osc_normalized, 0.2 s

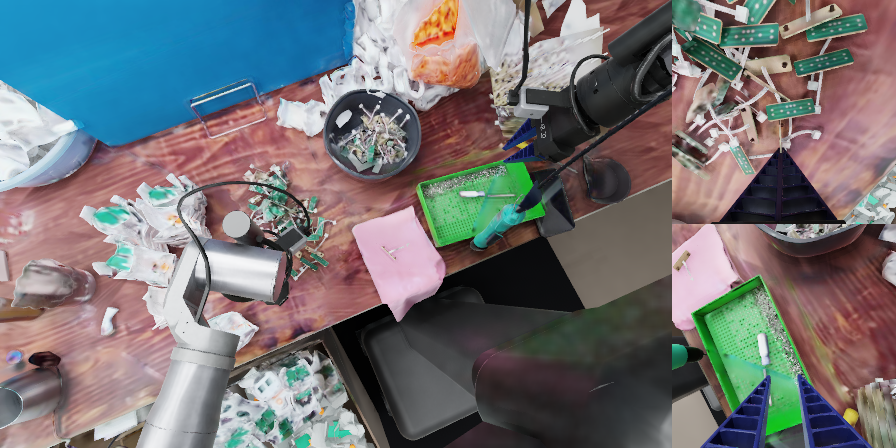R 293 -173 129, 7 41 -91, 85 -50 -16, 28. L 254 359 21, 0 -1 -100, -92 -40 0, 1. Camera 184 236 713, 18 -8 -98, -39 -92 0

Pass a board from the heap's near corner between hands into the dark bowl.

[0.041, 0.070, 0.032, 0.040, 0.015, -0.042, 0.42, 0.006, -0.001, 0.132, 0.001, -0.003, -0.001, 1.00]
